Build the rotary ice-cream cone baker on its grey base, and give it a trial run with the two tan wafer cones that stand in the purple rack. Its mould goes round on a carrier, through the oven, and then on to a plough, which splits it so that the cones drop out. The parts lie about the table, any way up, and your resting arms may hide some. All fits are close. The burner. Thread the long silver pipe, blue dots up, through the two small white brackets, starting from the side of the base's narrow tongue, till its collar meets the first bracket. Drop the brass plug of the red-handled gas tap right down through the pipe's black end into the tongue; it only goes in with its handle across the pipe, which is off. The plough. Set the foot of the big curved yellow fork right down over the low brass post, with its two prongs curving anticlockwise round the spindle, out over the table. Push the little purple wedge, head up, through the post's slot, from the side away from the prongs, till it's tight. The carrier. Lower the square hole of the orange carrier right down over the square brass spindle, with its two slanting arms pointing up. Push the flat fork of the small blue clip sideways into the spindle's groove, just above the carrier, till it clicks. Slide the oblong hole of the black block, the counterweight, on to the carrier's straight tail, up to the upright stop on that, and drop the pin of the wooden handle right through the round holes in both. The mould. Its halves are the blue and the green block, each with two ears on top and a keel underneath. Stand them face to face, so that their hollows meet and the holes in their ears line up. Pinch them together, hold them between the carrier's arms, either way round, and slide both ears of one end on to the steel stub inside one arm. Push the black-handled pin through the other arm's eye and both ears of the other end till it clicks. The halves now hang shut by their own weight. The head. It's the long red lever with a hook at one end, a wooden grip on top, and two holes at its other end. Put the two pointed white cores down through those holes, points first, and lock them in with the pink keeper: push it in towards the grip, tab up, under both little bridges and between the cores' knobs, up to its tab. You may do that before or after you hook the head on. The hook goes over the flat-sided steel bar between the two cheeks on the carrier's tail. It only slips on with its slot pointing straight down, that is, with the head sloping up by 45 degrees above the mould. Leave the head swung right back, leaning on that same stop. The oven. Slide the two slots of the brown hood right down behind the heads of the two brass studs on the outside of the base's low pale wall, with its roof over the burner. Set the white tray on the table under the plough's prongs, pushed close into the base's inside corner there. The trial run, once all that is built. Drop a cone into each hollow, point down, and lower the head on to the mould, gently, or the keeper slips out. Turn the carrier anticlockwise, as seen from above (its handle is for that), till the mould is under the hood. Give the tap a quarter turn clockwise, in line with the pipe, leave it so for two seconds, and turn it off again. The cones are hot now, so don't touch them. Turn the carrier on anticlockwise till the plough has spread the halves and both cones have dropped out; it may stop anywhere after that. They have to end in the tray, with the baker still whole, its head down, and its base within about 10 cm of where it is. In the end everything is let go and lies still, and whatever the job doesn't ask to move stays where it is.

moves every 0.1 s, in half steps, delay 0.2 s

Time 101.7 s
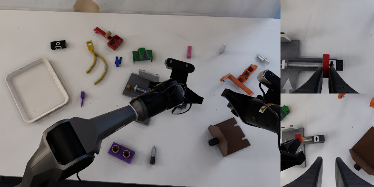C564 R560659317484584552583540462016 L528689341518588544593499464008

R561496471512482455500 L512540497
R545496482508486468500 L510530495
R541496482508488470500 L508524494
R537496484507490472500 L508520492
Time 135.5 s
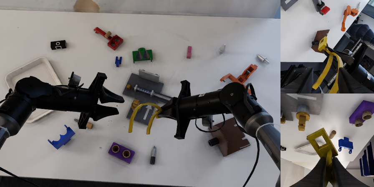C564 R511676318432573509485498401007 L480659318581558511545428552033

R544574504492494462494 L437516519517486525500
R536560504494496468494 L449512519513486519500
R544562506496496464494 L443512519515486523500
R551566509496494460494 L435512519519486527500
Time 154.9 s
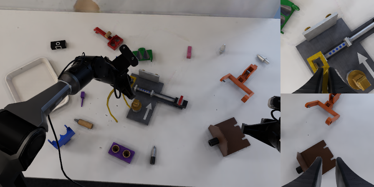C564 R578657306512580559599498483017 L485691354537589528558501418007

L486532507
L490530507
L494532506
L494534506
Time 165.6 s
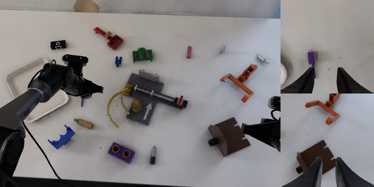C564 R578657306512580559599498483017 L446699349505597525599498486030

L474504499498486504500
L486508503500494504500
L492512504
L492518504
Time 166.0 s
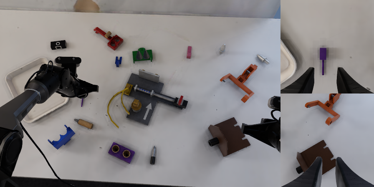C564 R578657306512580559599498483017 L442699348502597525600499496030

L494516504
L494516504
L494516506
L494516506
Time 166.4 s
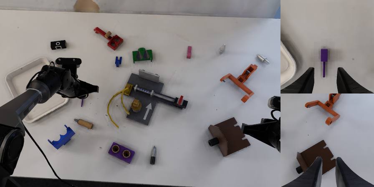C564 R578657306512580559599498483017 L441702349501597525600500496030

L494510504
L494506502
L494502502
L494502500
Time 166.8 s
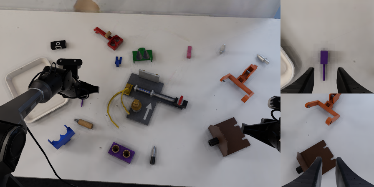C564 R578657306512580559599498483017 L442704349501597525600500496030

L494502500
L494502500
L494500502
L494500502
L496500502
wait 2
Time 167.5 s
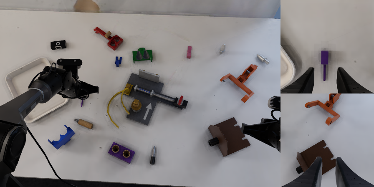C564 R578657306512580559599498483017 L441704349501597525600500496030

hold
hold
hold
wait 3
L500518506
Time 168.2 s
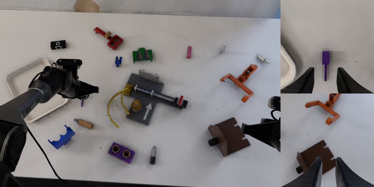C564 R578657306512580559599498483017 L441704349500597525600501496030

L499534512
L499546516
L499546516
L501538512
L501530510
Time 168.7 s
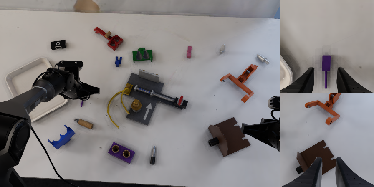C564 R578657306512580559599498483017 L441711351500597524600501496030

L500520506
L500514504
L500508502502498500470
L500504502502498500470
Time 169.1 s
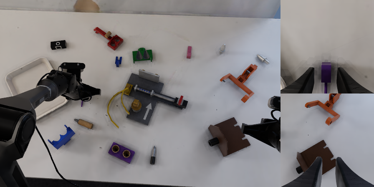C564 R578657306512580559599498483017 L441715352500597524600501496030

L500502500500500500485
L500502498500500500489
L500502498500500500489
L500502498500500500489
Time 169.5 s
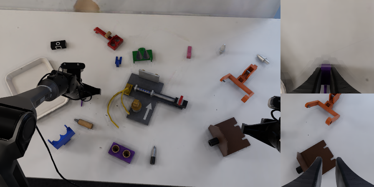C564 R578657306512580559599498483017 L441715353500597525600501497011

L500478496
L500456496
L500448496
L502444500
L502460504
L502474502
L502484502
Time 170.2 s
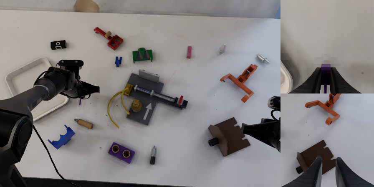C564 R578657306512580559599498483017 L440709352499597525600501498011

L502486502
L502484502
L502484502
L502484502
L502486502
L502486502
L502488502
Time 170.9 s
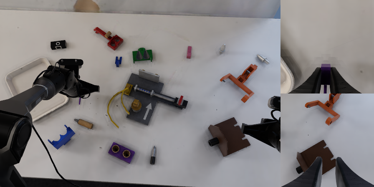C564 R578657306512580559599498483017 L440708352499597524600501498011

L502490502
L502490502
L502492502
L502496502
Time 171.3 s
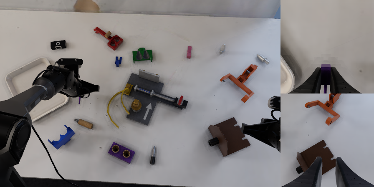C564 R578657306512580559599498483017 L440707352499597525600502497011

hold
hold
L515494515500502498490
L530490528500504498490
L548490544498506498490
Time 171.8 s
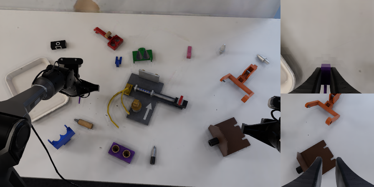C564 R578657306512580559599498483017 L441706353499597525600501497011

L563498547496508498490
L558502537496506498490
L562504535496506500490
L568504534496504500490
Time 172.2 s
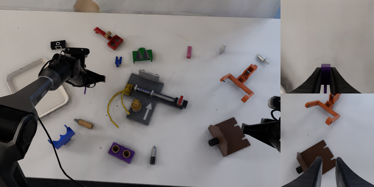C564 R578657306512580559599498483017 L448703362501596527600501493011

L568504532496504500490
L572502530496506500490
L574502530496506500490
L569504526496506500490
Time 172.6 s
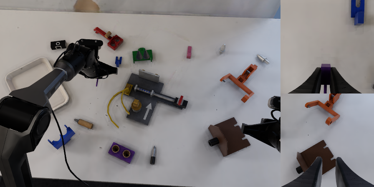C564 R578657306512580559599498483017 L459702369503596526600500490011

L573506522496506502490
L577506518496506502490
L573508514496506502490
L575510508496506502490
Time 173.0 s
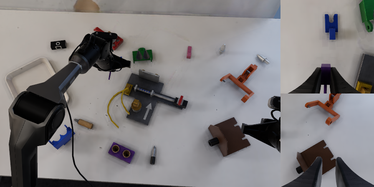C564 R578657306512580559599498483017 L471701374504597526599499486011

L570512502496504502490
L564512499498504502490
L552512497
L536520492
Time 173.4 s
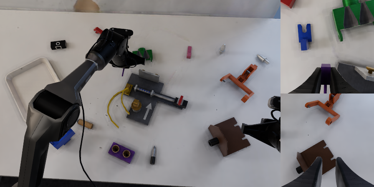C564 R578657306512580559599498483017 L483701376505597525599499483011

L521528489498502502490
L513532487
L509530489
L507530490
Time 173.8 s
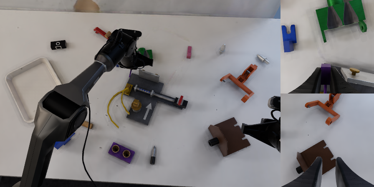C564 R578657306512580559599498483017 L487702375506597524598499482011

L503530488
L501530488
L501526488
L504518492
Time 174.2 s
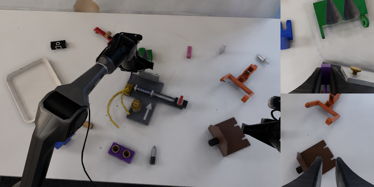C564 R578657306512580559599498483017 L487706374505597523598499482011

L506508494
L508502498
L508500498
L506500498
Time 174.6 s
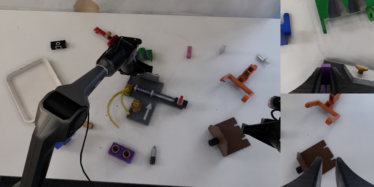C564 R578657306512580559599498483017 L487709373505597523598500482011

L506500498
L506500498
L506500498
L506500498
L506502498
L506500498
L506500500
L504500500
L504500500
L504500500
L504500500
L504502498
L504504498
L502506498
L502506498500498500490
L502506498
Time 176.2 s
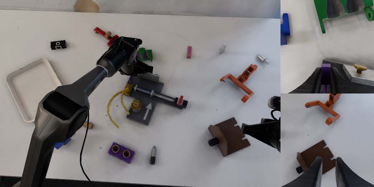C564 R578657306512580559599498483017 L487709373505597523598500482011

L502508498
L502510498
L502512498
L502510498
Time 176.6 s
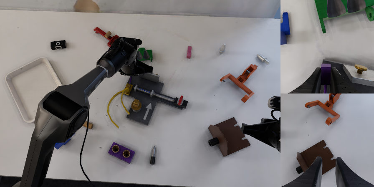C564 R578657306512580559599498483017 L487709373505597523599499483011

L502510498
L502510498
L502508498
L502508496
L502508496
L502510496
L502508498
L502506498
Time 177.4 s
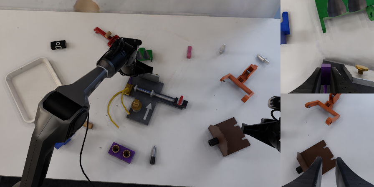C564 R578657306512580559599498483017 L487709372505597523599499483011

L502506498
L502506498
L502506498
L502506498
L502506498
L502506498
L502506498
L502504500
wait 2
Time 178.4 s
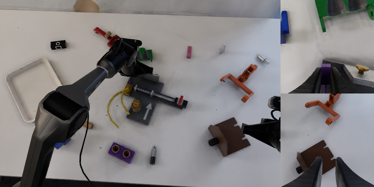C564 R578657306512580559599498483017 L487710372505597524599499483011

L500502498
hold
L500502496
L500500496
L498498494
L498496496
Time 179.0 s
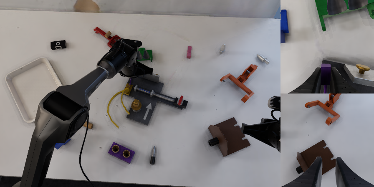C564 R578657306512580559599498483017 L487711372504597523599500483011

L496496496
L496496496
L494496496
L492498494
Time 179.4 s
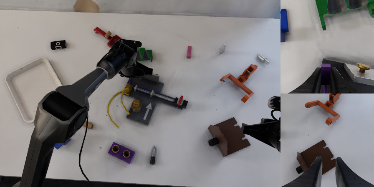C564 R578657306512580559599498483017 L487710372505597524598499483011

L490498495
L488498495
L488500495
L488500495
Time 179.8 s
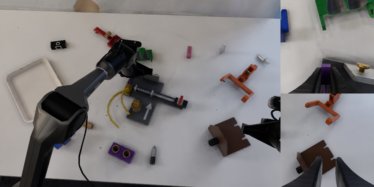C564 R578657306512580559599498483017 L487710372505597525598499483011

L490500495
L490500495
L490500495
L490500495
L490500495
L492500494
L494500494
L496500498
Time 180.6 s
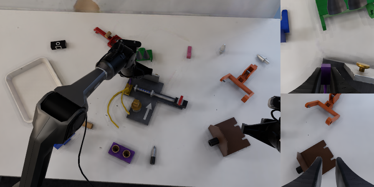C564 R578657306512580559599498483017 L486710371505597525598499483011

hold
hold
L500500498500504500507
L500500498500510500500
L502500496500514500500
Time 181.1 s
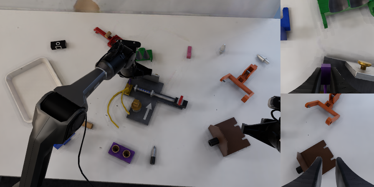C564 R578657306512580559599498483017 L486710371505597524598499483011

L502502496500516500500
L502502494498514500500
L500502494498512502500
L500502492496510502500
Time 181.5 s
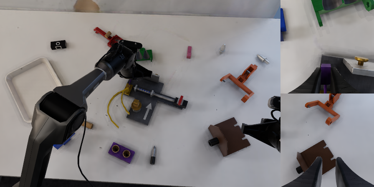C564 R578657306512580559599498483017 L487710370507597524597500474012

L500502492496510500500
L500502492498508500500
L500500494
L498500496
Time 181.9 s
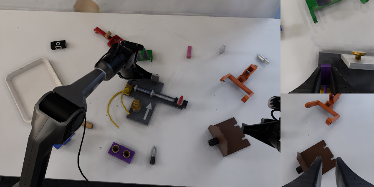C564 R578657306512580559599498483017 L487711368507598521595500469012

L498500496
L500498496502504500500
L500498496
L500498496
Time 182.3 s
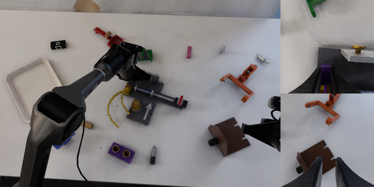C564 R578657306512580559599498483017 L486711367507598521595500468012

L500500496
L500500494
L500500492500504500500
L500498494
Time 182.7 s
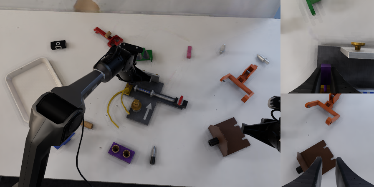C564 R578657306512580559599498483017 L486711367508597521595500468012

L500498496
L500498496
L500498496
L500498496
